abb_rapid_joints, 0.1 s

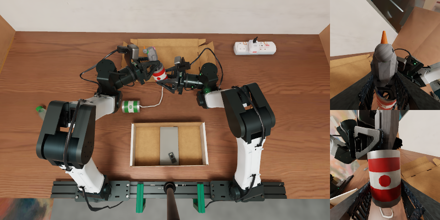R joints 17 132 65 69 -67 18, 423 37 141, 11 99 0, 95 -11 -29, 52. L joints -8 111 52 60 51 -29, 455 60 206, 53 -85 -1, -75 -47 47, 37. Camera 65 30 790, 32 -1 -95, 0 -100 1
T_ROB_R: MoveAbsJ [16.9,132.2,64.7,68.6,-67.3,18.3], vmax, fine, tool0;
T_ROB_R: g_MoveTo 52.4;
T_ROB_L: MoveAbsJ [-8.1,111.3,51.9,59.7,51.1,-28.8], vmax, fine, tool0;
T_ROB_L: g_MoveTo 36.5;

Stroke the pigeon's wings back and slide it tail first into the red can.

T_ROB_R: MoveAbsJ [17.2,132.2,64.6,69.7,-67.3,18.4], vmax, fine, tool0;
T_ROB_R: g_MoveTo 40.2;
T_ROB_L: MoveAbsJ [-7.3,108.6,55.6,45.3,55.7,-17.9], vmax, fine, tool0;
T_ROB_L: g_MoveTo 20.3;
